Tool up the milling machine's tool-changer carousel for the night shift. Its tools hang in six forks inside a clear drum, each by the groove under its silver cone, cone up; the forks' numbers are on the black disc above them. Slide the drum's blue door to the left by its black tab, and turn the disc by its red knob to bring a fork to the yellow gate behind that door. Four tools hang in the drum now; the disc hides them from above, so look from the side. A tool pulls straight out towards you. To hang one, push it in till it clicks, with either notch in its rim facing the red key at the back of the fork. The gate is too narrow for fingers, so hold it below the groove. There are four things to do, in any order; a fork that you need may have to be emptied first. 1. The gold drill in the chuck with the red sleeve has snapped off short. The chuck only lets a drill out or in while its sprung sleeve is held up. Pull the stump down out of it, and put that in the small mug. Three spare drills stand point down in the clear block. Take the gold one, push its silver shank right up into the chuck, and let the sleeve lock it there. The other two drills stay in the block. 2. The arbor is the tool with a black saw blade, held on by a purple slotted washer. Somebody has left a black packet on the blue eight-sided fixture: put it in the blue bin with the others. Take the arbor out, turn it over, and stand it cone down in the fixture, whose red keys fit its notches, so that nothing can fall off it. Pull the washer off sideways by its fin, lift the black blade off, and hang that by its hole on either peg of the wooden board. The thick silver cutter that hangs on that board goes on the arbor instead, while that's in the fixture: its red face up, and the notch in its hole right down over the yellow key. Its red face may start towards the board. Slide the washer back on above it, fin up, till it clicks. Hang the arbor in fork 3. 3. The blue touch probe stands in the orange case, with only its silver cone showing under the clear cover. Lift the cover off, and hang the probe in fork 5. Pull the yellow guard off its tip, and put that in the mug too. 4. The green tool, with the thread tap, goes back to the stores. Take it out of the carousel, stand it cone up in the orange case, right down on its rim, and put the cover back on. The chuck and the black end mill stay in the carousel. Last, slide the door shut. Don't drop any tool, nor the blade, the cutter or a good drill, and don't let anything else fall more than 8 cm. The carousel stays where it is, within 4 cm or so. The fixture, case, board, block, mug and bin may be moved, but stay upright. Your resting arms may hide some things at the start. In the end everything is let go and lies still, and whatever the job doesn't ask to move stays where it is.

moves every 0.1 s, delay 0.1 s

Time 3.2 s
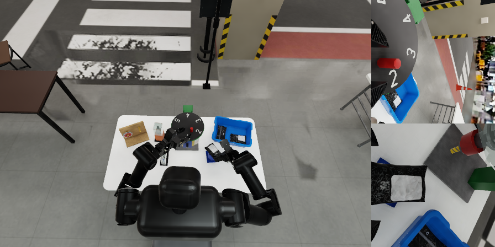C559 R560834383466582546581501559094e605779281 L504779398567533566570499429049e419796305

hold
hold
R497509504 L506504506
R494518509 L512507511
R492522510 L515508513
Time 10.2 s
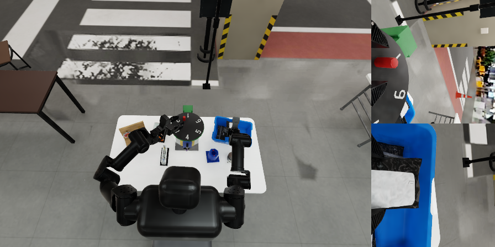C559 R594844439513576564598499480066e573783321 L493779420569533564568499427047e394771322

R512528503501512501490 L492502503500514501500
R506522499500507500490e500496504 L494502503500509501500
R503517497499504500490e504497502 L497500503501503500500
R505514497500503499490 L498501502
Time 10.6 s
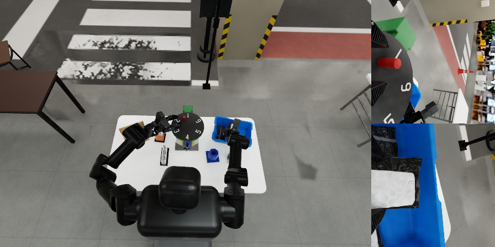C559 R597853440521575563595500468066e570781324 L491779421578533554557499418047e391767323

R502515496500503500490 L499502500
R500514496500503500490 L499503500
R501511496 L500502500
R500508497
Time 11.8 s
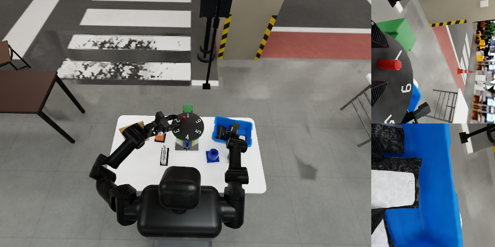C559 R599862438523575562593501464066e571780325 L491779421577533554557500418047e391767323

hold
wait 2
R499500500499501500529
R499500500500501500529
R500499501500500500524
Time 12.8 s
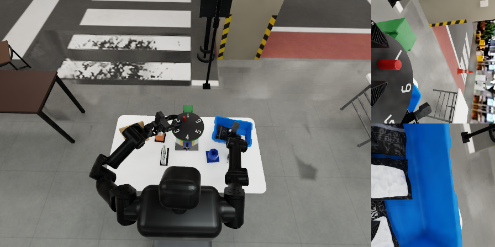C559 R597856436524576561593500464095e573783320 L491779421577533554557500418047e391767323

R480472487508492501460e517519460
R476483480507491502460e518517458
R477482481507490500460
R473483482508490501460
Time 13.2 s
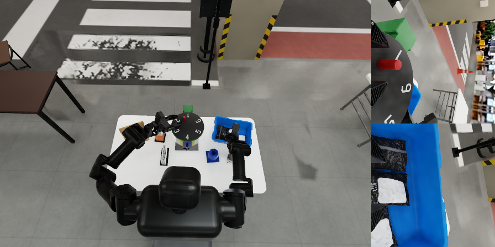C559 R588845429513567573597506478043e579790304 L491779421577533554557500418047e391767323

R474484481508490501460
R474484481507490502464
R474483481507491502478
R475483481508491501491
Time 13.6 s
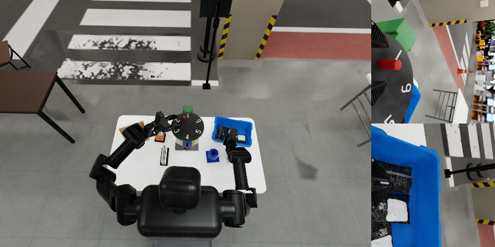C559 R579838423502560580599509490000e582793292 L491779421577533554557500418047e391767323

R474484481508491501500
R474485481507491501500
R473485481507491501500
R474485480507491501500
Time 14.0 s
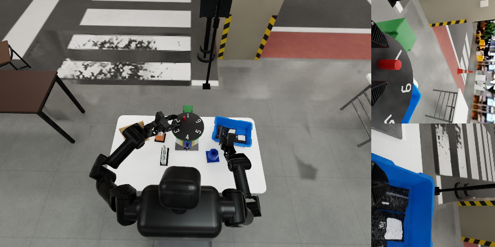C559 R567831414489550586599512506000e586793279 L491779421577533554557500418047e391767323

R473486480507490501500
R473486480507490501500
R473487480507491501500
R472487480507491502500
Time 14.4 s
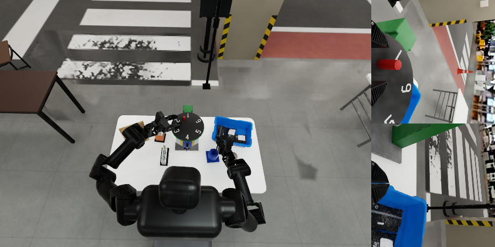C559 R557824407476540589597513521000e588792270 L491779421577533554557500418047e391767323

R472487480507491502500
R473487480507491501500
R472487480506491501500
R472487480506491501500
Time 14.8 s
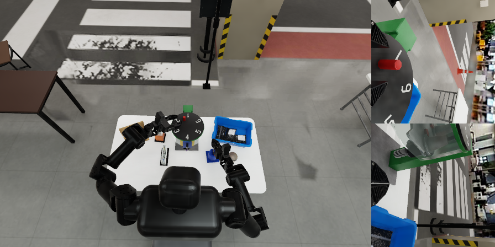C559 R546818399464530588593512534000e590790263 L491779421577533554557500418047e391767323

R472486480507491501500
R473487480507491502500
R473487480507491502500
R473487481507491501500
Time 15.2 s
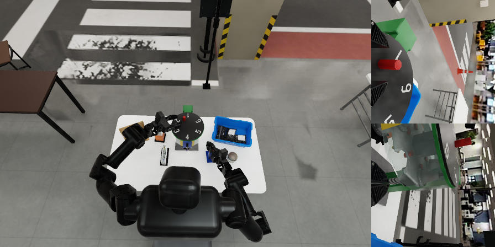C559 R536812391452519586588509547000e590788258 L491779421577533554557500418047e391767323

R472487480507491501500
R473486480507491502500
R473486480506491502500
R475487482506492501500
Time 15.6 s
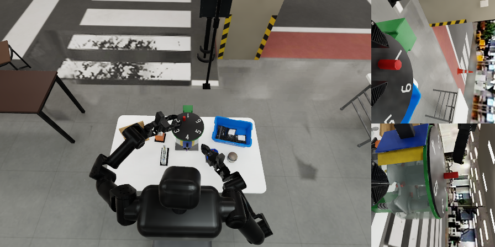C559 R526807384442511581582506557000e591787255 L491779421577533554557500418047e391767323

R479489485505493501500e496501495
R483492488504494501500
R491495494503497501500
R492496494502497501500
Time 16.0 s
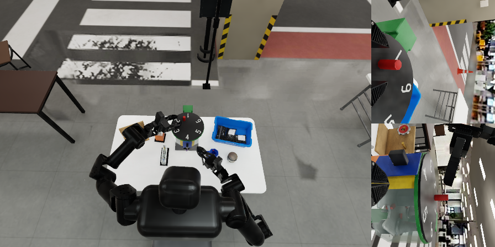C559 R519803379436505576576503564000e590787254 L491779421577533554557500418047e391767323

R491496494502497501500
R491496494502497500500
R493496495
R494496495502498501500
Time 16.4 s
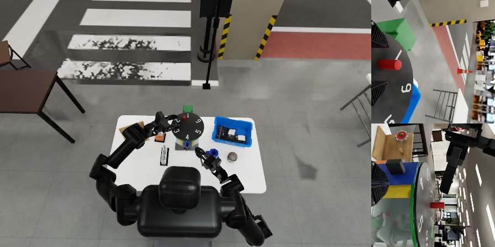C559 R517801378433503574574502567000e590787254 L491779421577533554557500418047e391767323

R493497495
R494499496501498500500
R494497496
R496497497
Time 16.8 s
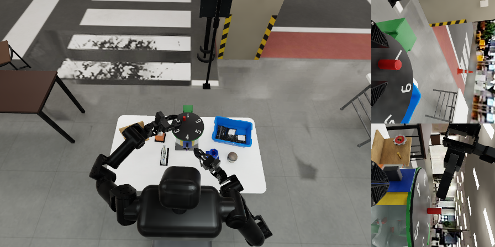C559 R515800376431501573573501569000e590787254 L491779421577533554557500418047e391767323

R498499499
hold
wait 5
R493501507501499500500
R487501514
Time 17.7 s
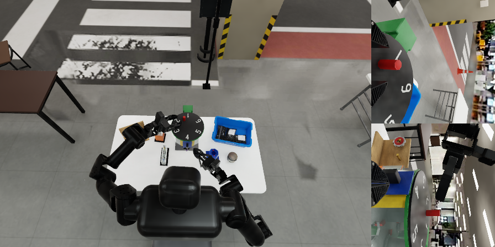C559 R513800376431501572572500569000e589788255 L491779421577533554557500418047e391767323

R483500518
R483500519
R476500511500505501500
R469499503500509501500
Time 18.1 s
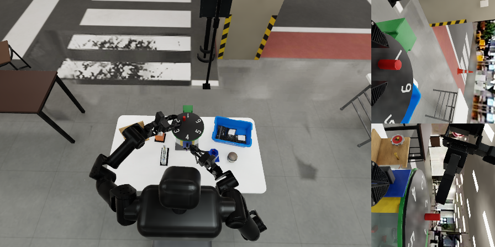C559 R507801384434501575575499566000e583793260 L491779421577533554557500418047e391767323

R464498499500509501500
R467498501500509501500
R471498504500509501500
R475498505500507501500
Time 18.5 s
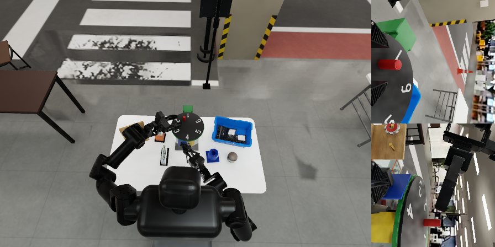C559 R494801384445501584584499555000e573797260 L491779421577533554557500418047e391767323

R480498504500506501500
R489499502500503501500e501502510
R490499502500502501500e507501513
R491499505500503500500
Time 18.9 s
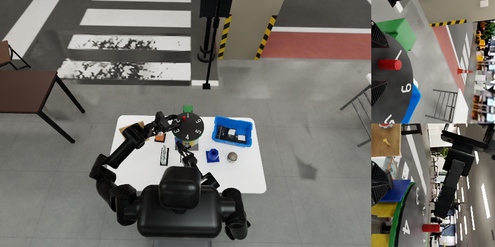C559 R489801386451500587587500549000e567799262 L491779421577533554557500418047e391767323

R489499504
R492499503500502500500
R493499503500503500500e503501512
R492499503e505501514
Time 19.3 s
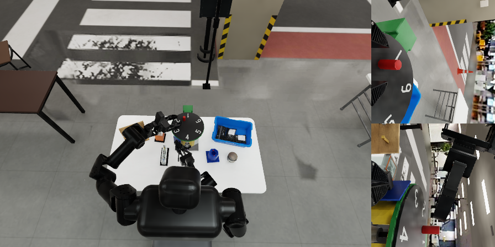C559 R486800387455501589589500545000e566799265 L491779421577533554557500418047e391767323

R491499503500501500500
R495500502
R497500500
Re505500506
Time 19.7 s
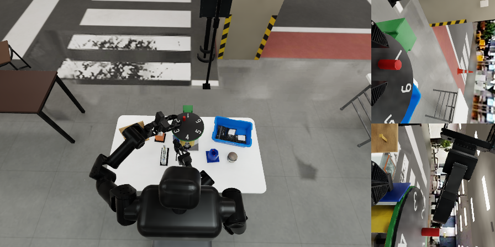C559 R484801388456501590590501544000e566800268 L491779421577533554557500418047e391767323

Re505500506
hold
hold
hold
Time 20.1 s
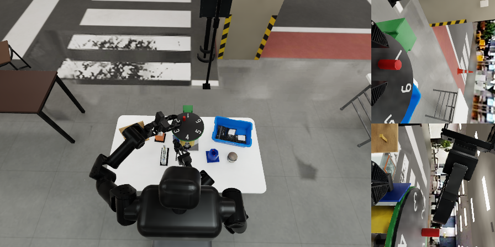C559 R484800388456501590590501544000e568799268 L491779421577533554557500418047e391767323

hold
R505500492
R511500484
R514500479
R515500480
R517504485500497500540
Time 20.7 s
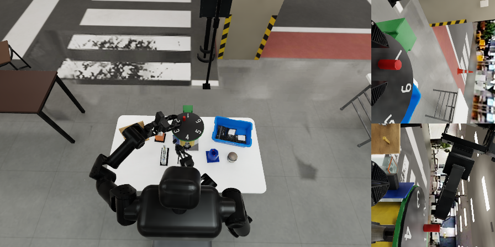C559 R489800380455501589589501545003e575797264 L491779421577533554557500418047e391767323

R519509490500493500540
R514507497511496479540
R506503500522500460525
R498498500525499455513
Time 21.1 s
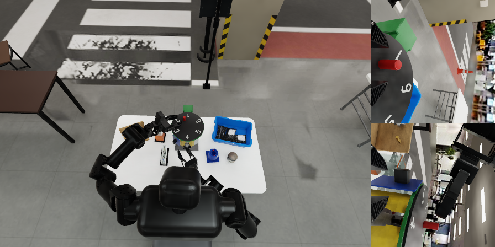C559 R494803379451500587583468546044e583794265 L491779421577533554557500418047e391767323

R498498499525499454506
R499497500525500454500
R498498499524499455500
R497498498524499455500
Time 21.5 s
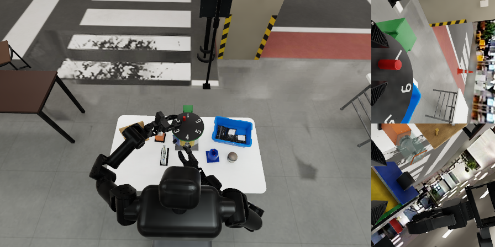C559 R494802379451500587539410522050e590791274 L491779421577533554557500418047e391767323

R498500499525499454500
R497501498525499454500
R499502500525500454500
R499502500524500454500e506495514
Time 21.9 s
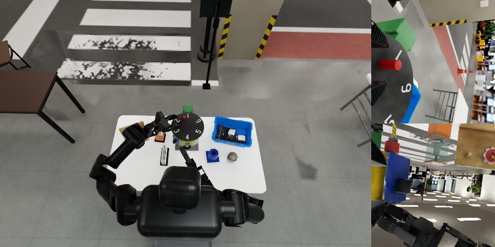C559 R493801378451500587464409480050e593788283 L491779421577533554557500418047e391767323

R501503501524500454500e509493512
R502502501525500454500
R502501502525499454500
R501500501525499454500
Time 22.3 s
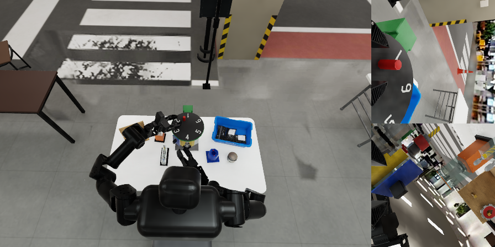C559 R493802378451501587419464454050e597784289 L491779421577533554557500418047e391767323

R501498501526500454500
R510506500515496475500
R520515498504491494500e516487492
R528525501500492499500e514489488
